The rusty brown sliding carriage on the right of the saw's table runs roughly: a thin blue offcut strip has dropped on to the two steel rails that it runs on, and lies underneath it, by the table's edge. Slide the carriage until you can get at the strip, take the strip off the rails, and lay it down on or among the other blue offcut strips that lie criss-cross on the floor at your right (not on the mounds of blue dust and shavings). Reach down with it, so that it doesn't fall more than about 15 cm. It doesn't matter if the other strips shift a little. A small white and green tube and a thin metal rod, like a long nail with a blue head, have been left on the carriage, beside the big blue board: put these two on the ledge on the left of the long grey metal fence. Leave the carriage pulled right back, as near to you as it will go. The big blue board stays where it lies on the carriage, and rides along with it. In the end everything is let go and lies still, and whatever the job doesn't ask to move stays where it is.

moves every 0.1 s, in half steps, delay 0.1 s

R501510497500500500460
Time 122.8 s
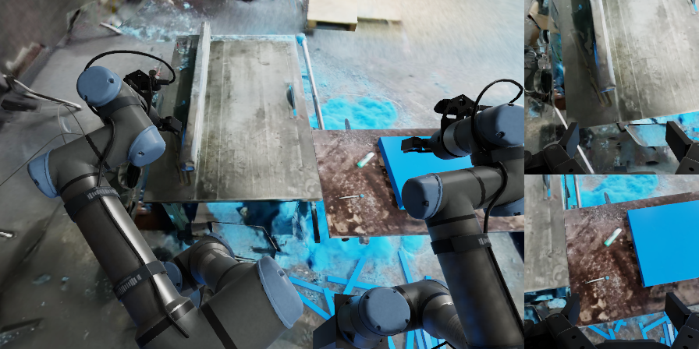C556 R615658376507586550599499487087 L433663396507589546599498490088

R503520495498500501460
R506550487496498499460
R511570484492496501460
R516604473490494501460
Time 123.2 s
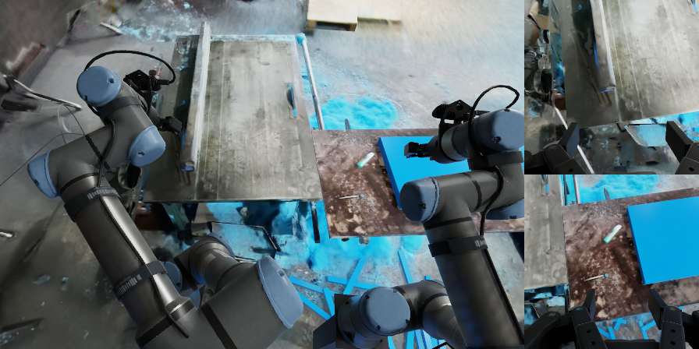C556 R615662375507587549599499487058 L433663396507589546599498490088

R519622468488494502460
R520644464485494501467
R521648463485494501481
R521652463485494501494
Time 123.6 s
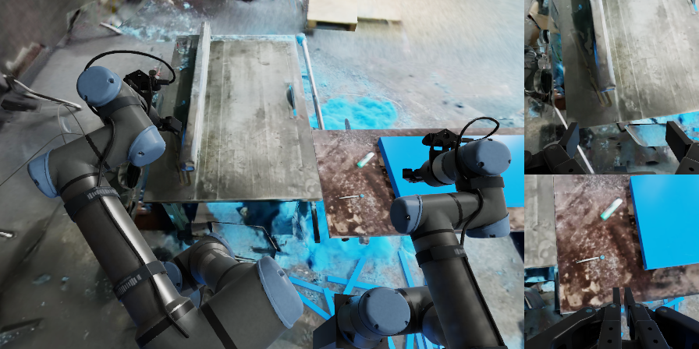C556 R619687369505591542600499491003 L433663396507589546599498490088

R523652461485494501500
R521652461484492501500
R523654461484492501500
R521654463484492501500
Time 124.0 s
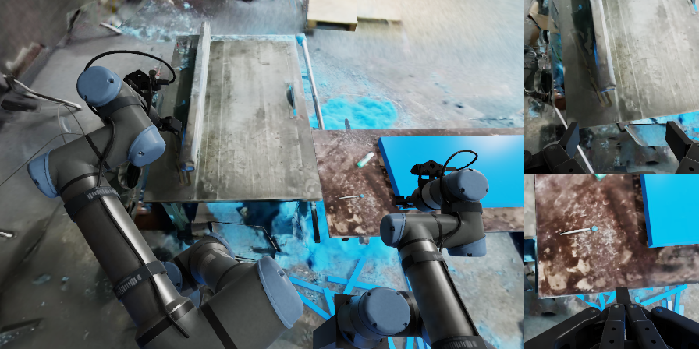C556 R623712363503594534600499495000 L433663396507589546599498490088

R523654463485494501500
R521650463485494501500
R521650461485494501500
R517630469488494502500
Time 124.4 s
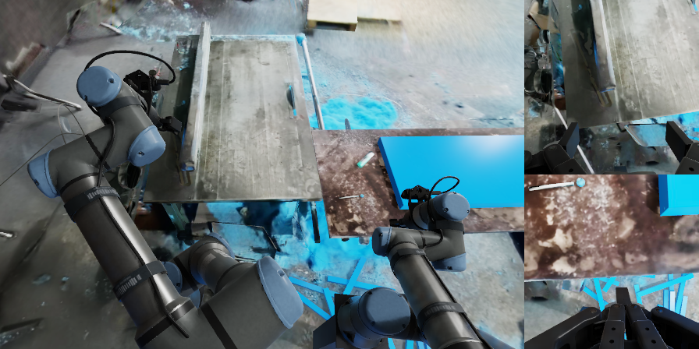C556 R627744355501597524600499500000 L433663396507589546599498490088

R515614476490496501500
R509588491494498502500
R503578497496498499500
R501554504
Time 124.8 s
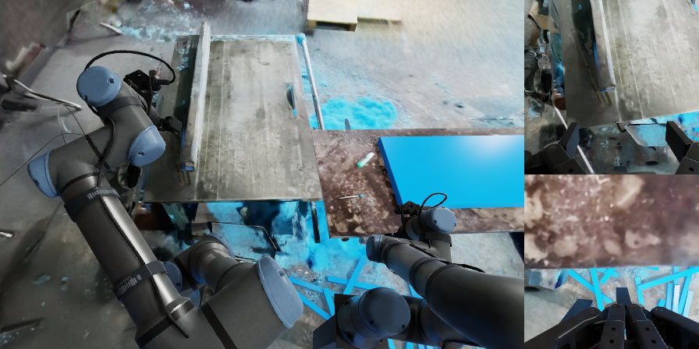C556 R630764352500598518600500503000 L433663396507589546599498490088

R499540503
R501518502
R500508500
hold
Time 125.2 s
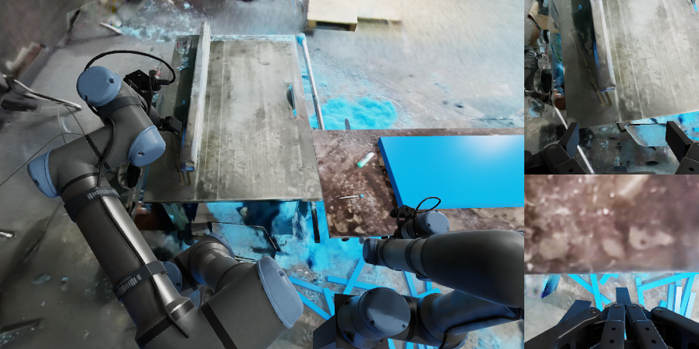C556 R630770352500598517600499503000 L433663396507589546599498490088

hold
R501500504
R500500506
R500500513
R499500517
R499500522
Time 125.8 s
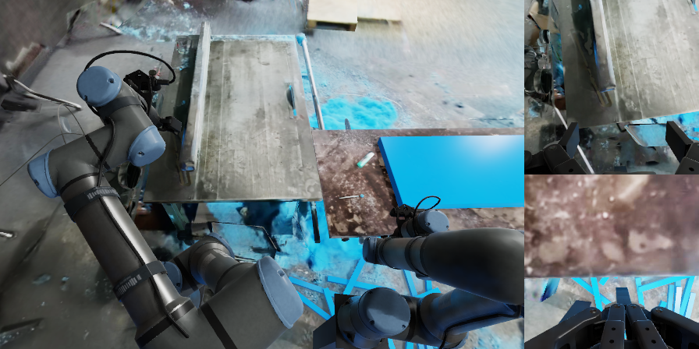C556 R630770354500598517600499503000 L433663396507589546599498490088

R498500520
R499500517
R500500513
R500500513
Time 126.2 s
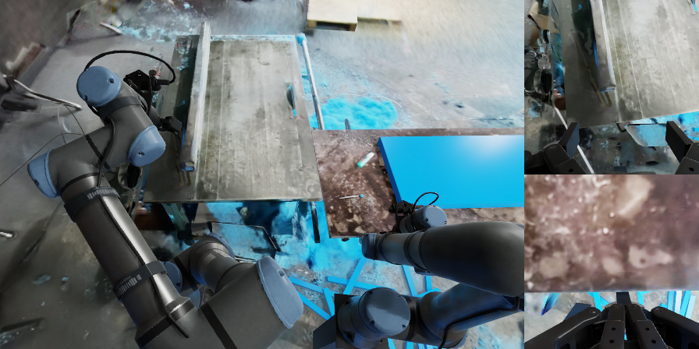C556 R629770357500598517600499503000 L433663396507589546599498490087

R499498515
R498498526
R499496534
R497496543
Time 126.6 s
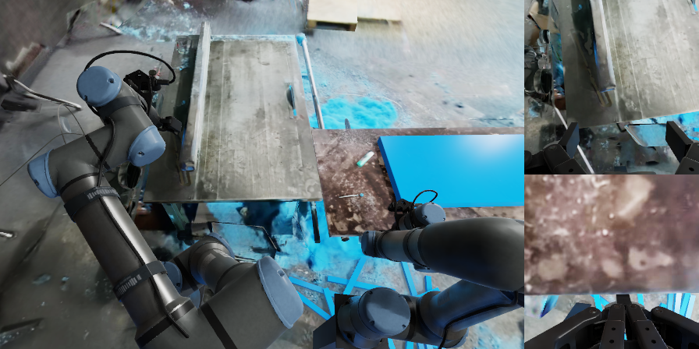C556 R629771359500599516600499503000 L433663396507589546599498490087

R497496547
R497496554
R497498556
R499498559
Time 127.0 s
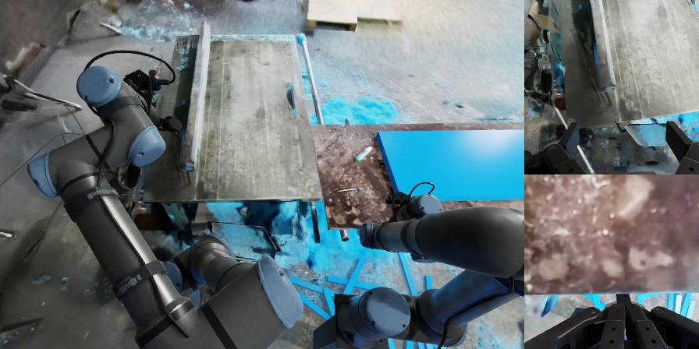C556 R629771365500599517600499503000 L433663396507589546599498490087

R499498559
R498498558
R498498558
R498498558
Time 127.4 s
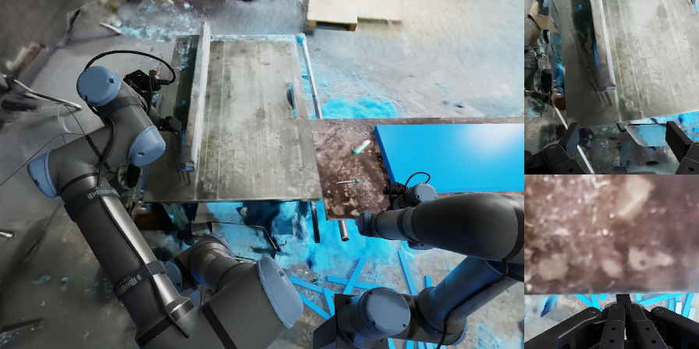C556 R629771377500599517600499503000 L433663396507589546599498490087

R498498558
R496496558
R496496558
R496498558
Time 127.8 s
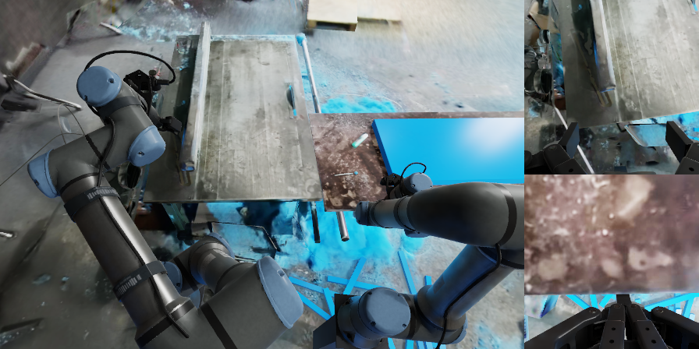C556 R629771386500599517600499503000 L433663396507589546599498490087

R496498558
R496498558
R497498556
R498498558
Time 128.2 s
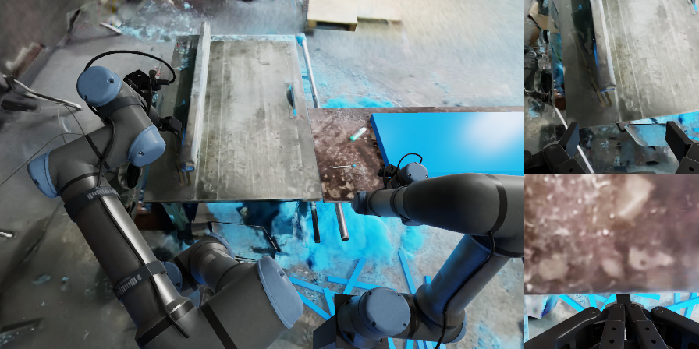C556 R628771395500599517600499503000 L433663396507589546599498490087

R498498558
R496498558
R496498558
R497498556
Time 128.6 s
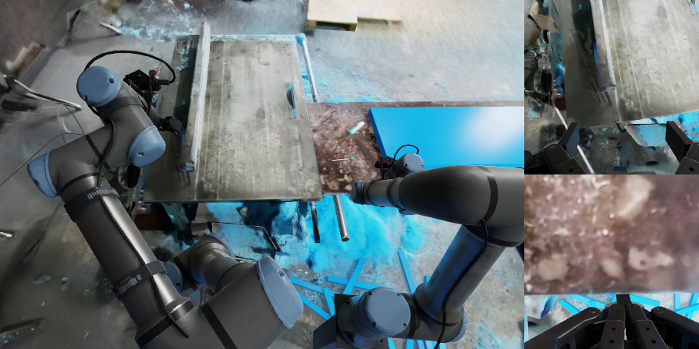C556 R628771406500599517600499503000 L433663396507589546599498490087

R497498554
R496498546
R497498541
R498498532
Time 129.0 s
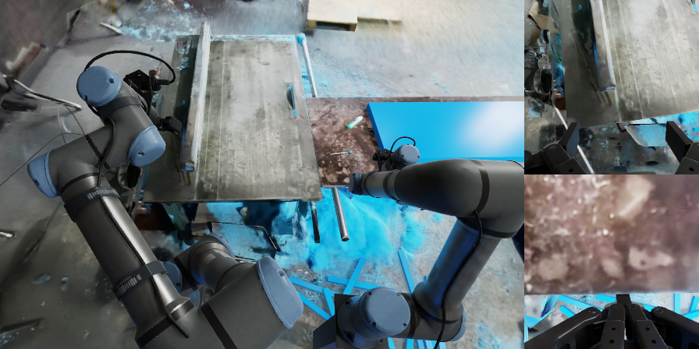C556 R628771414500599517600499503000 L433663396507589546599498490087

R498498526
R497498518
R498498513
R498500507
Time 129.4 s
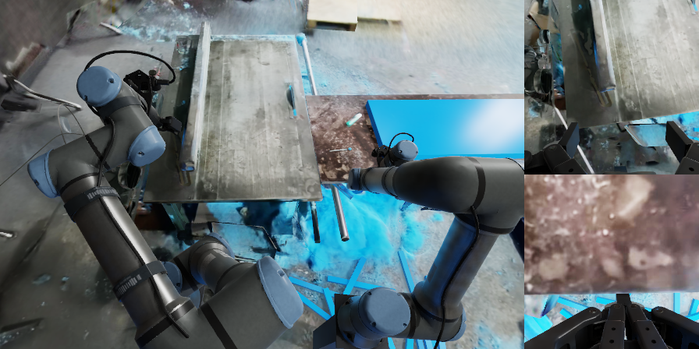C556 R628770419500599517600499503000 L433663396507589546599498490087

R499498504
R499498504
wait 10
R499498504
R499498509
R499498515
R499498522
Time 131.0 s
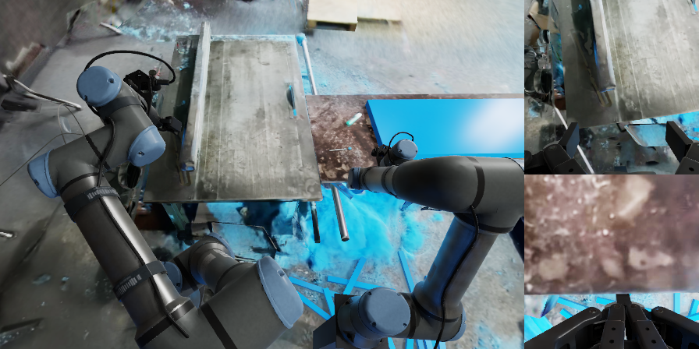C556 R628770419500599517600499503000 L433663396507589546599498490087

R497498530
R497498535
R496498539
R496498539
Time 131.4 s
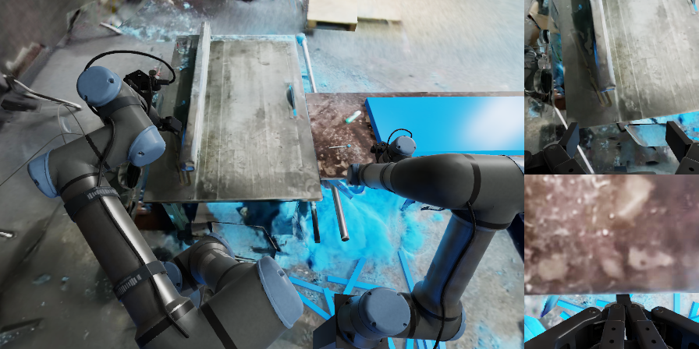C556 R627771424500599517600499503000 L433663396507589546599498490087

R499498534
R499498528
R497498518
R497500511
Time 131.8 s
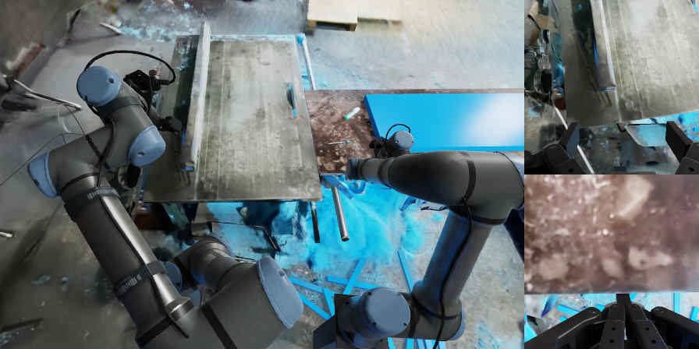C556 R627770430500598517600499503000 L433663396507589546599498490087

R497500505
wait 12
R497492497
R495484491
R485464473498498501500
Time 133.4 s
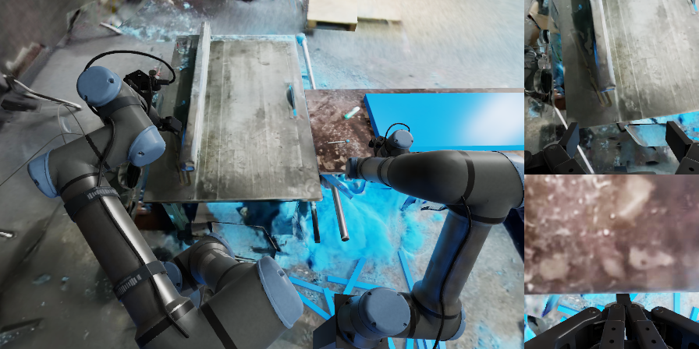C556 R627770430500598517600499503000 L433663396507589546599498490087

R478454459498494501500
R460454454496484499540
R448466458493474498540
R430478460488458496540
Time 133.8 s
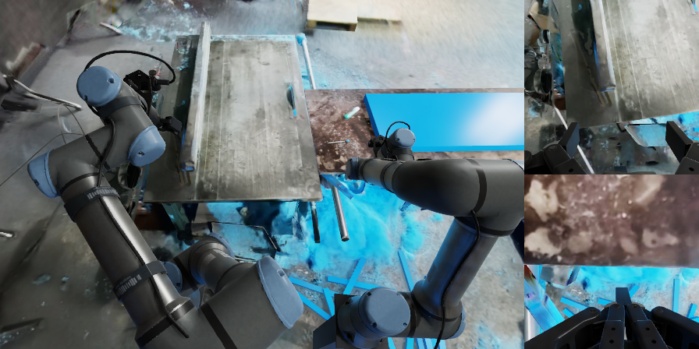C556 R622762424499599516600499509006 L433663396507589546599498490087

R420484461485448494535
R416488463485444494524
R419488466485448494512
R435490471488458496500
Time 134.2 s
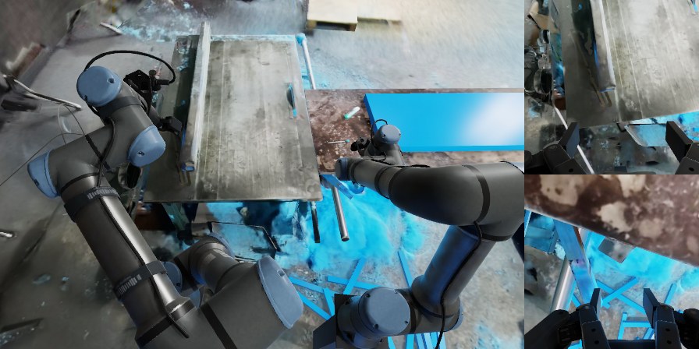C556 R607759417499600506592498540048 L433663396507589546599498490087

R446492476491464497500
R465494484493476498500
R475496489496484499500
R490498495497494499500
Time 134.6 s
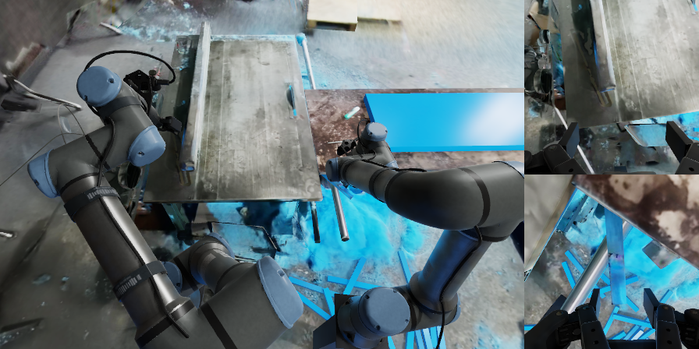C556 R598758413500600500581500558048 L433663396507589546599498490087

R497498497
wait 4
R499510503
R497520505
R495544510500496500500
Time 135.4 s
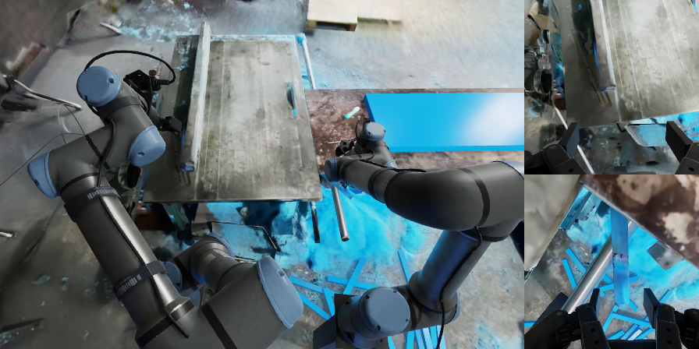C556 R597759413500600500580500560048 L433663396507589546599498490087

R494560513
R495566510500494500500
R497560505
R500546500
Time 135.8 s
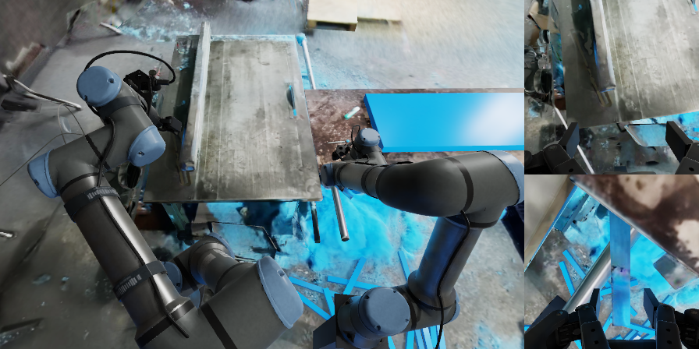C556 R597768415500600500579500562048 L433663396507589546599498490087

R500538500
R500520500498500501460
R499510498498500501460
R499502498500500500460
